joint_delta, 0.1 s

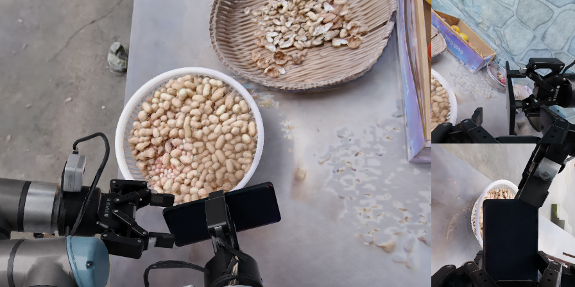R joints 118 -127 151 -161 -99 99, 279 39 250, 72 20 -67, 65 16 75, 78. L joints 94 -110 140 -100 -159 -115, 266 112 262, -5 -94 -33, -72 -19 67, 88. Camera 197 -59 1021, 24 14 -96, 3 -99 -14

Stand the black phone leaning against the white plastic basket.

R500500500500500500459 L500500500499501498460
